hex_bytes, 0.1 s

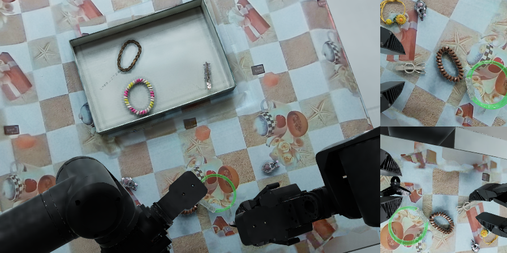R 105 958 25, -44 89 -15, -32 0 95, 30. L -73 979 11, 2 100 2, 67 0 -74, 40. Camera 1018, 0 98 21, 100 0 0

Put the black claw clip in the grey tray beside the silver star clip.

8088457F37F6800831CDD80080080080080080092F
